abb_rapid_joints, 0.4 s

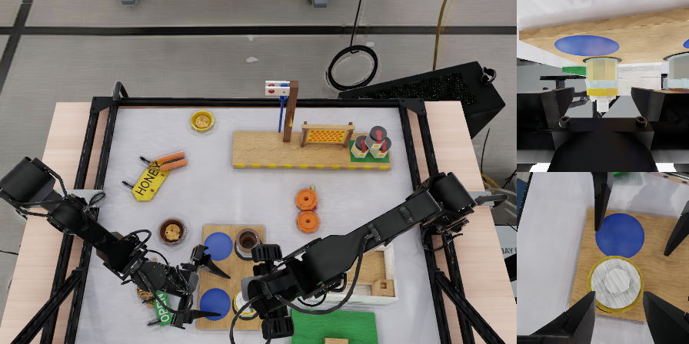R joints 26 117 100 -44 9 16, -198 7 136, -7 49 -87, 99 14 0, 32. L joints -34 102 29 48 -20 -9, -187 86 71, -21 -90 -38, 97 -23 1, 79. Camera -314 8 1000, 43 -1 -90, 0 -100 1
T_ROB_R: MoveAbsJ [26.2,117.4,99.8,-44.0,9.4,15.7], vmax, fine, tool0;
T_ROB_R: g_MoveTo 32.0;
T_ROB_L: MoveAbsJ [-34.0,101.9,28.9,48.2,-19.8,-8.6], vmax, fine, tool0;
T_ROB_L: g_MoveTo 78.8;

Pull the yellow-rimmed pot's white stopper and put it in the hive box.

T_ROB_R: MoveAbsJ [26.2,117.9,99.6,-43.2,9.5,15.7], vmax, fine, tool0;
T_ROB_R: g_MoveTo 32.9;
T_ROB_L: MoveAbsJ [-33.6,102.7,29.9,48.0,-19.3,-8.8], vmax, fine, tool0;
T_ROB_L: g_MoveTo 79.5;
